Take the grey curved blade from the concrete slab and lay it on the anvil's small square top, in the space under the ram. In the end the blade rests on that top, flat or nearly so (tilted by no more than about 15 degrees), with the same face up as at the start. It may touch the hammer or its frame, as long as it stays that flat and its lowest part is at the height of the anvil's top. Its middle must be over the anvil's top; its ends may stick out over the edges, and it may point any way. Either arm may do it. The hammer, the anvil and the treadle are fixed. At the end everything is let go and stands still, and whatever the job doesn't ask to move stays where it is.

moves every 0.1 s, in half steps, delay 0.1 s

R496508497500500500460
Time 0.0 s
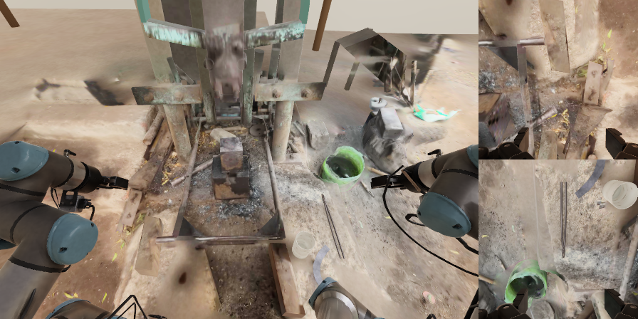C545 R620636352501588548400500503088 L398638352502588547400501502088

R492518497500500500460
R481544491498502502460
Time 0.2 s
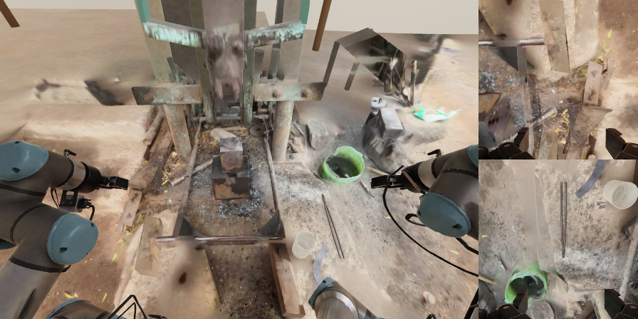C545 R619637352501588548400500503088 L398638352502588547400501502088

R470566485495504503490
R457600477486512512463
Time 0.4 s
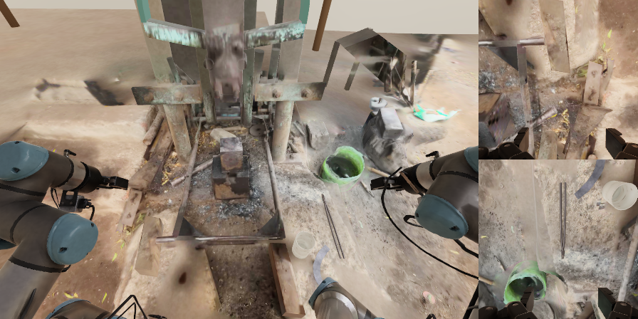C545 R619639352501588548400500503068 L398638352502588547400501502088

R446626471479518519479
R439648466467528525491
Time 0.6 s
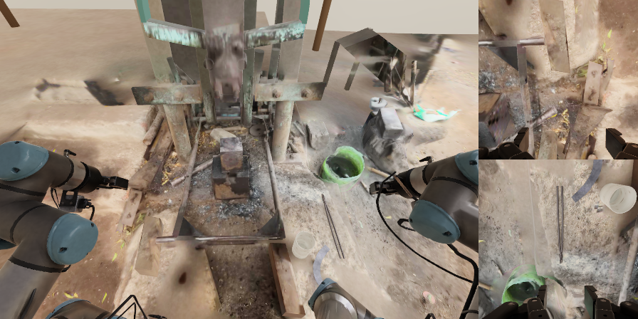C545 R616644351500589546400498504047 L398638352501588547400501502088

R435662463458534532491
R434672461452540533500
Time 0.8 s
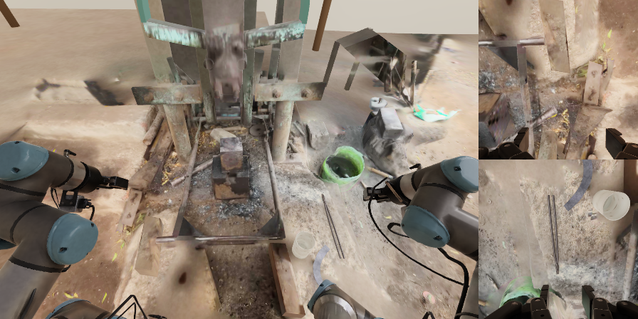C545 R613652349498591541401493510040 L398638352501588547400501502088

R436678461448542534500
R437682461444546531500
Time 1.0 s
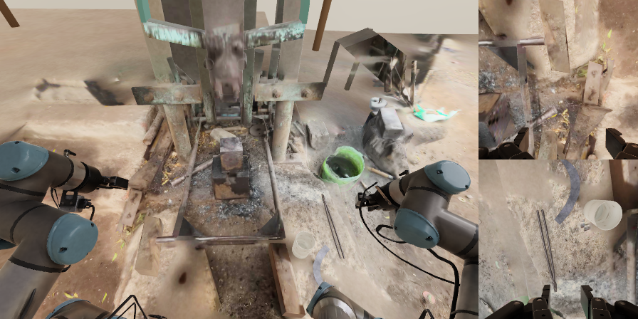C545 R609662347494594532402488518039 L398638352501588547400501502088

R439684462442546529500
R443686464439548526500
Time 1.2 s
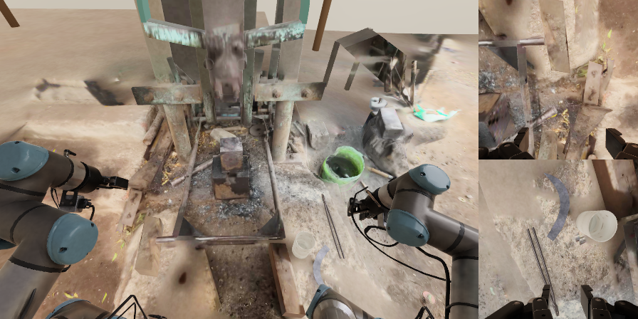C545 R605673344490597522406483529039 L398638352501588547400501502088

R447686467439548524500
R452688470438548520500
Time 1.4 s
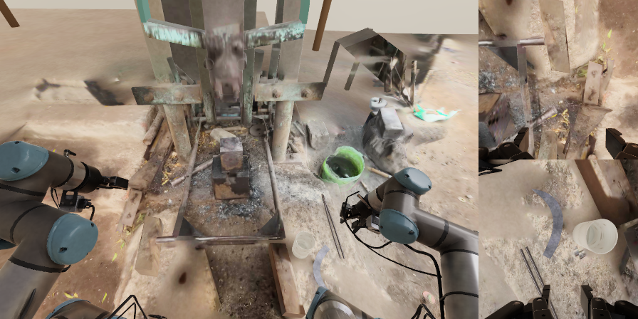C545 R602684342486598511410482540039 L398638352501588547400501502088

R458688473436546518500
R465688476439544512500
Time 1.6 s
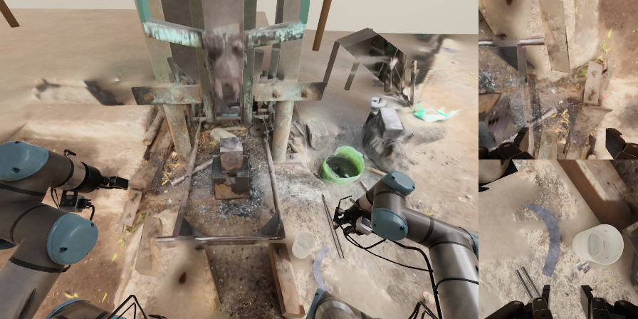C545 R599696341481598500416484551039 L398638352501588547400501502088

R471690479441542511500
R479680482452534506500
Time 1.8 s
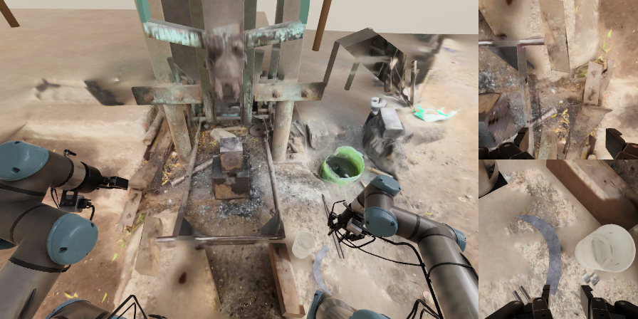C545 R597707339478597489421488561039 L398638352501588547400501502088

R484672487463526504500
R489648490475516502500
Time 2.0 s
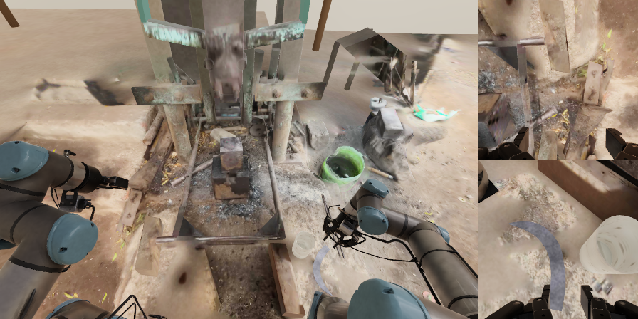C545 R595718338475595481426494567039 L398638352501588547400501502088

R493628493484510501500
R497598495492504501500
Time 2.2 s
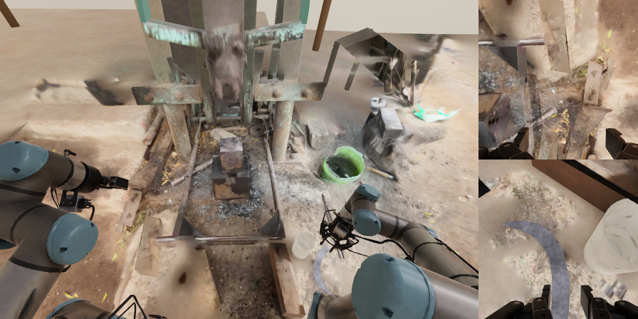C545 R594727338473593476429498571039 L398638352501588547400501502088

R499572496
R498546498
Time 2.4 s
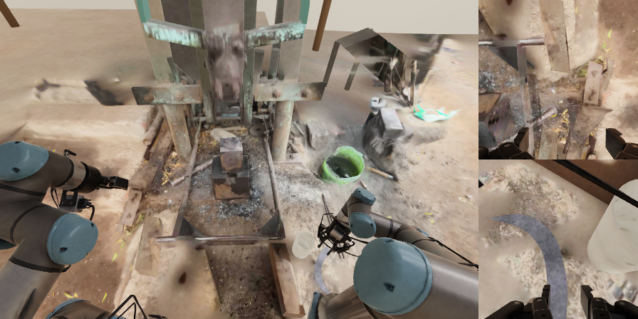C545 R594734338473593475430499572039 L398638352501588547400501502088

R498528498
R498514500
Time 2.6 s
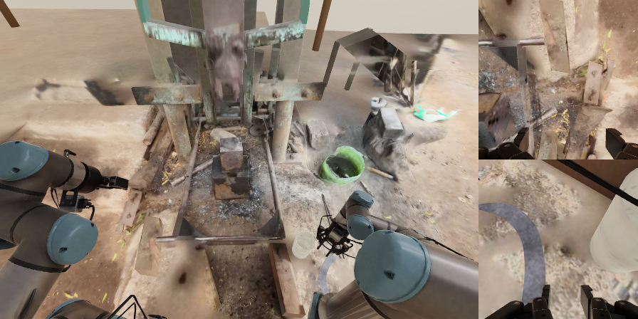C545 R594737337473593474430499572039 L398638352501588547400501502088

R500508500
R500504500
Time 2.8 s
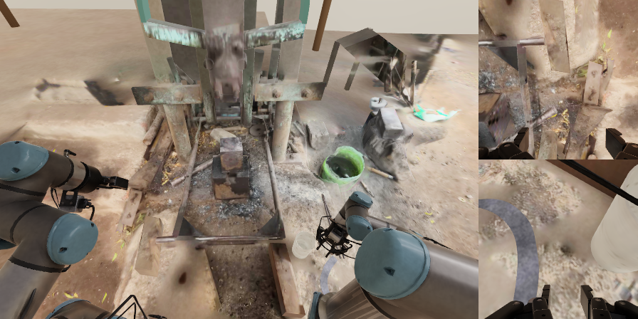C545 R594738337473593474430499571039 L398638352501588547400501502088

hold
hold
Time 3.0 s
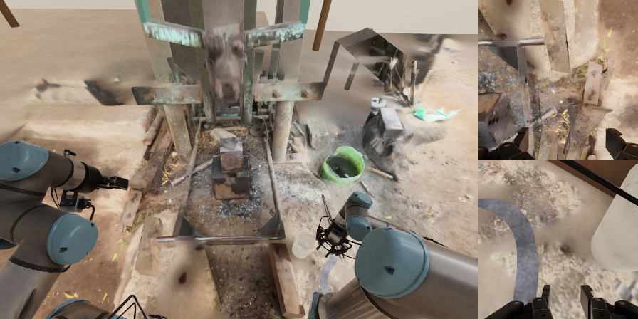C545 R594738337473593474430500572039 L398638352501588547400501502088

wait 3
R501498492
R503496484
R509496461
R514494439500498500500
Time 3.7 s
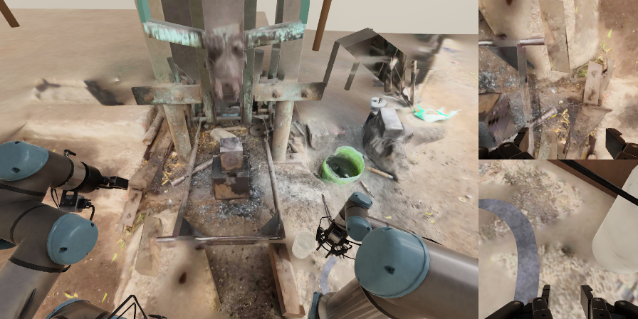C545 R594738337473593474430500572039 L398638352501588547400501502088

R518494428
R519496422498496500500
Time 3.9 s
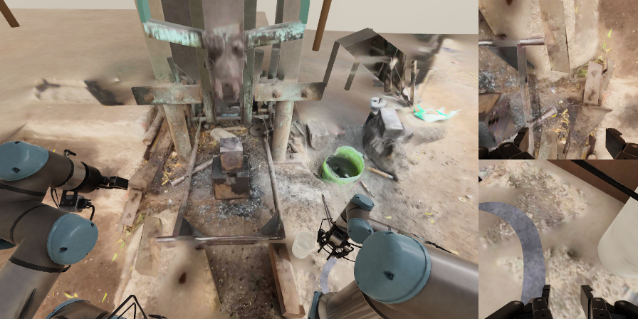C545 R595738333473593474430500571039 L398638352501588547400501502088

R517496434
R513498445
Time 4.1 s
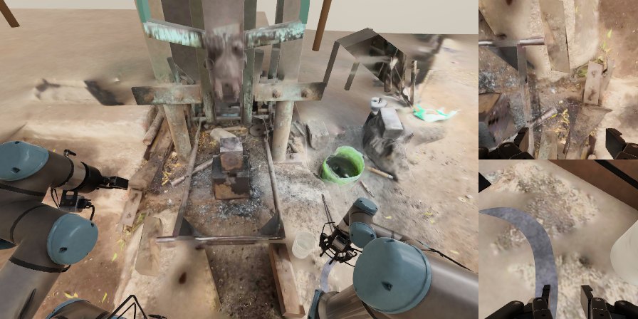C545 R596738329473593473430500571039 L398638352501588547400501502088

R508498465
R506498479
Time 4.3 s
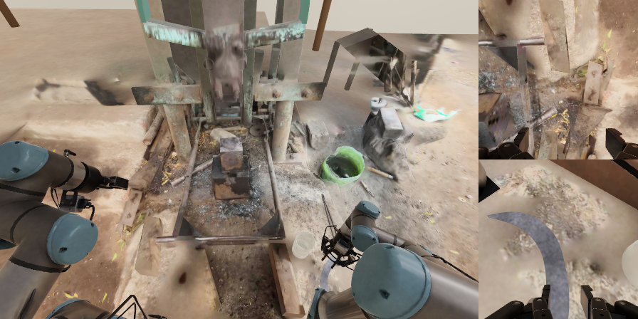C545 R597738325473592473429500570039 L398638352501588547400501502088

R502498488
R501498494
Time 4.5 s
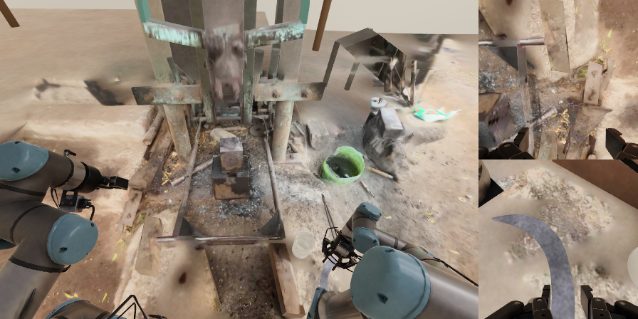C545 R597738324474592473429501570039 L398638352501588547400501502088

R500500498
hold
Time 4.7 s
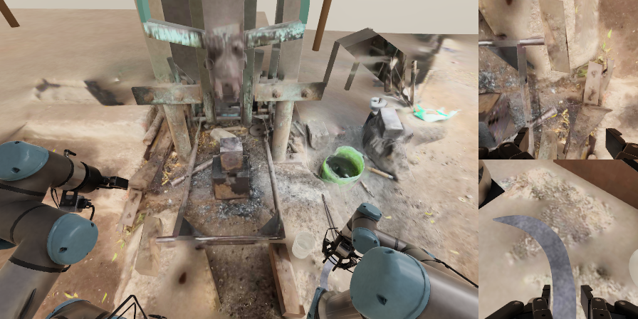C545 R597738323474592472429501570039 L398638352501588547400501502088

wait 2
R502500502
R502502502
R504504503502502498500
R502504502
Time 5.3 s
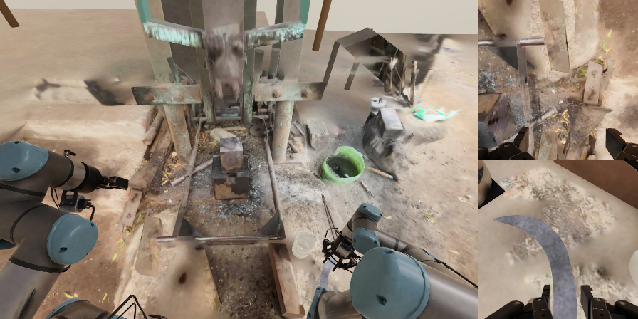C545 R597738323474593473429500570039 L398638352501588547400501502088

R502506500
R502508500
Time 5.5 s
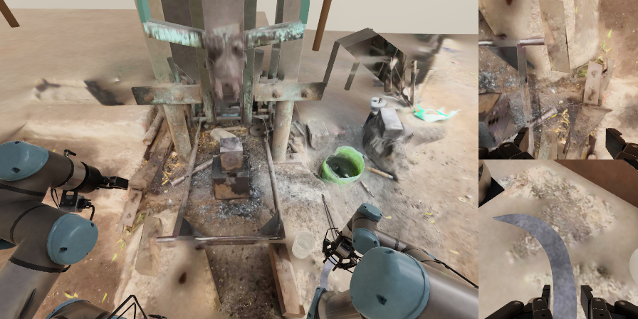C545 R597738323474593473429500570039 L398638352501588547400501502088

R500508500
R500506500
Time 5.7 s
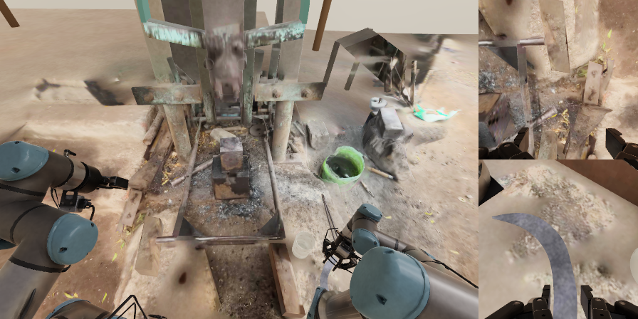C545 R598738324474593474429500571039 L398638352501588547400501502088

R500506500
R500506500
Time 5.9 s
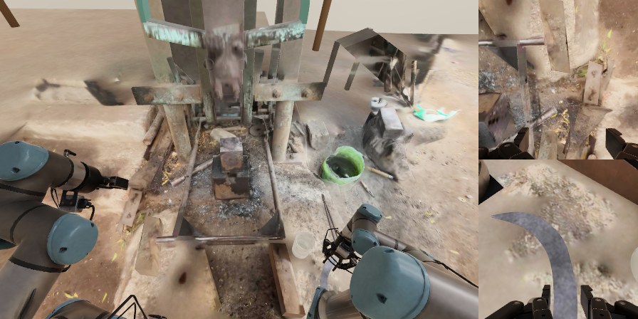C545 R598739324474593474429500571039 L398638352501588547400501502088

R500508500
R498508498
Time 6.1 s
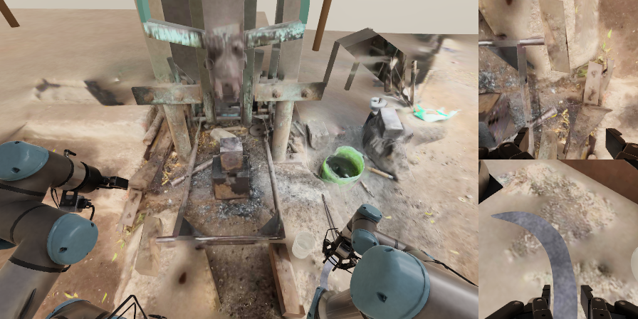C545 R598739324474593474429500571039 L398638352501588547400501502088

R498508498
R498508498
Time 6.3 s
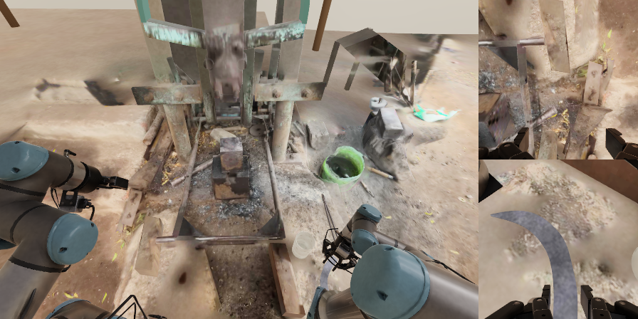C545 R598739324474593474429500571039 L398638352501588547400501502088

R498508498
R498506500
